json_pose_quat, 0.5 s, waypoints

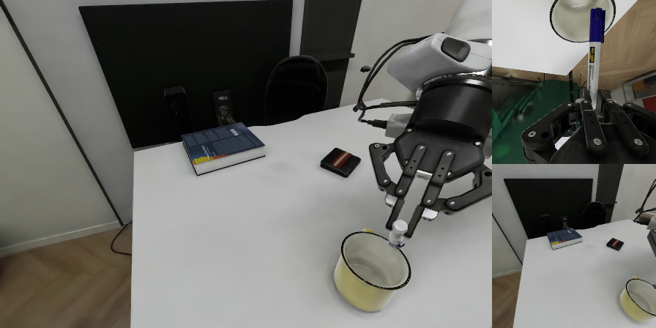R 334 320 199, -37 67 -64, -90 -43 6, 15. Camera 239 541 410, 77 -27 -58, -36 -93 -4
{"arm": {"position": [0.334, 0.320, 0.199], "rotation": [0.200, -0.760, 0.494, 0.371], "gripper": 0.015}}

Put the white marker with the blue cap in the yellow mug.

{"arm": {"position": [0.329, 0.335, 0.206], "rotation": [0.206, -0.788, 0.459, 0.357], "gripper": 0.000}}
